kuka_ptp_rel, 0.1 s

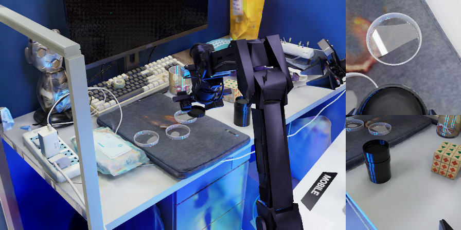R joints -54 70 31 -55 -73 -95, 225 -325 137, 75 58 -32, 60 -80 -2, 72. L joints -38 113 87 -27 -2 1, 417 2 108, 47 -34 -81, -59 -81 -1, 52. Camera -198 897 725, 53 -68 -51, -79 -62 0

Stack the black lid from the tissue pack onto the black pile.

R: GRIP(71.9)
L: PTP_REL {A1 -0.96, A2 0.35, A3 0.57, A4 -0.21, A5 0.15, A6 0.13}
L: GRIP(41.5)
